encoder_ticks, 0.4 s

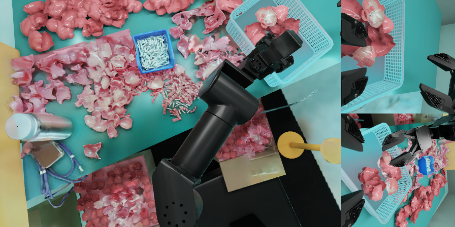R joints -63 -64 40 -64 -32 18 85, 550 -400 159, 30 74 -60, 93 -37 0, 74. L joints -81 2 -81 -62 64 31 -22, 552 -263 89, 19 -83 -53, -97 -23 1, 42. Camera 452 155 752, 8 -3 -100, -40 -91 0
1336,1320,2508,1314,1688,2247,3016,74,1122,2074,1126,1341,2771,2404,1798,42

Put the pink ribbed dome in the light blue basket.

1336,1320,2508,1314,1688,2247,3016,74,1140,2067,1115,1355,2758,2383,1794,29
